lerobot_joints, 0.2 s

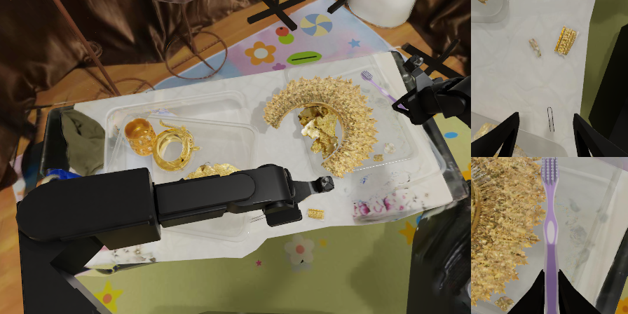R joints -75 33 70 -45 -70 26 55, 788 -274 110, 47 29 -83, 58 -81 4, 12. L joints 87 -25 -100 100 80 -1 -66, 540 17 96, 13 -21 -97, -97 -21 -9, 54. Torso joints 300. Base. Camera 351 78 735, 43 7 -90, 3 -100 -6
{"right_j1.pos": -75.0, "right_j2.pos": 33.2, "right_j3.pos": 69.6, "right_j4.pos": -44.6, "right_j5.pos": -70.0, "right_j6.pos": 26.2, "right_j7.pos": 54.8, "right_grip.pos": 12, "left_j1.pos": 87.5, "left_j2.pos": -25.3, "left_j3.pos": -100.2, "left_j4.pos": 99.9, "left_j5.pos": 80.4, "left_j6.pos": -1.5, "left_j7.pos": -65.6, "left_grip.pos": 54, "t1.pos": 299.9, "forward.pos": 0.0, "left.pos": 0.0, "turn_left.pos": 0.0}

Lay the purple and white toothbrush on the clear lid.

{"right_j1.pos": -74.8, "right_j2.pos": 31.8, "right_j3.pos": 68.3, "right_j4.pos": -40.0, "right_j5.pos": -67.9, "right_j6.pos": 29.3, "right_j7.pos": 52.1, "right_grip.pos": 0, "left_j1.pos": 86.2, "left_j2.pos": -23.9, "left_j3.pos": -100.2, "left_j4.pos": 97.3, "left_j5.pos": 78.7, "left_j6.pos": -6.7, "left_j7.pos": -65.6, "left_grip.pos": 54, "t1.pos": 299.9, "forward.pos": 0.0, "left.pos": 0.0, "turn_left.pos": 0.0}
